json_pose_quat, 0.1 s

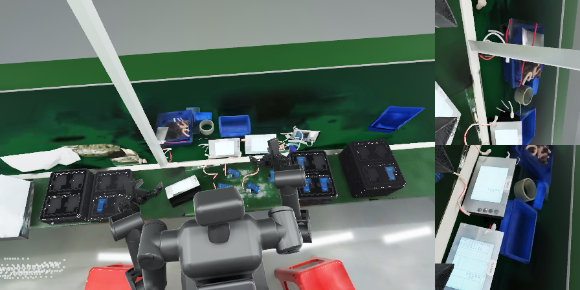R 467 -256 203, 68 33 -65, 35 -93 -11, 108. L 368 310 198, 77 -37 -52, -32 -93 19, 108. Camera -118 0 1409, 48 -3 -88, -10 -100 -2
{"right": {"position": [0.467, -0.256, 0.203], "rotation": [0.125, -0.898, -0.139, -0.399], "gripper": 0.108}, "left": {"position": [0.368, 0.310, 0.198], "rotation": [0.162, 0.867, -0.098, 0.462], "gripper": 0.108}}

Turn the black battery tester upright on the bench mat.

{"right": {"position": [0.464, -0.236, 0.202], "rotation": [0.139, -0.903, -0.140, -0.381]}, "left": {"position": [0.369, 0.307, 0.196], "rotation": [0.186, 0.859, -0.091, 0.468]}}
